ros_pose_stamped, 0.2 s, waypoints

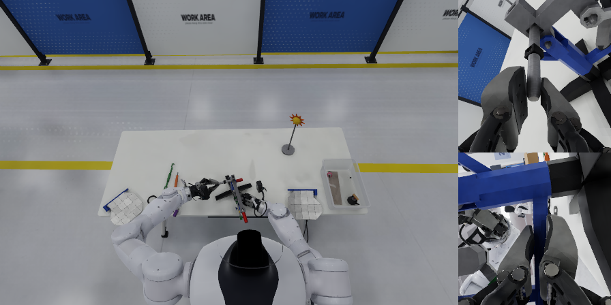R 466 31 64, 48 87 -9, -12 -4 -99, 13. L 489 127 154, 39 -91 -11, -67 -20 -72, 12. Camera -94 26 1335, 55 3 -84, 2 -100 -3
right_pose: {position: {x: 0.4658, y: 0.0309, z: 0.0639}, orientation: {x: -0.707, y: 0.214, z: -0.140, w: 0.659}}
right_gripper: {position: 0.0127}
left_pose: {position: {x: 0.4894, y: 0.1274, z: 0.1537}, orientation: {x: 0.411, y: -0.620, z: 0.657, w: 0.122}}
left_gripper: {position: 0.0120}

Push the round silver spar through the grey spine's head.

right_pose: {position: {x: 0.4659, y: 0.0308, z: 0.0639}, orientation: {x: -0.707, y: 0.215, z: -0.140, w: 0.660}}
right_gripper: {position: 0.0000}
left_pose: {position: {x: 0.4912, y: 0.1186, z: 0.1535}, orientation: {x: 0.411, y: -0.619, z: 0.657, w: 0.123}}
left_gripper: {position: 0.0000}
